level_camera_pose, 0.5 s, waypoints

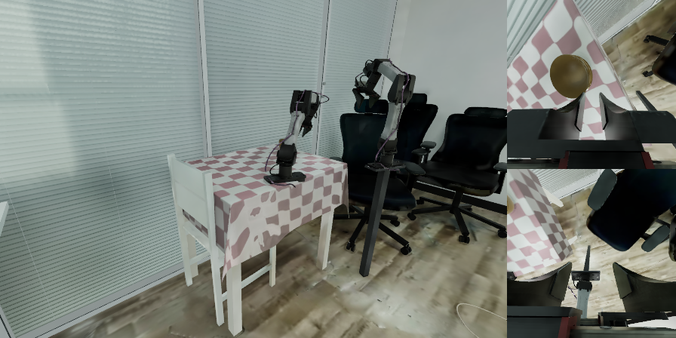R 692 125 1545, -15 88 44, 94 -1 33, 87. L 309 307 1557, -28 82 50, 96 25 12, 30. Camera 434, 0 33 94, 100 -1 0
R673531636485588544594499533087 L577577639472582550596525512030

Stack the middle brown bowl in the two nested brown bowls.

L575570636472583549596525513030
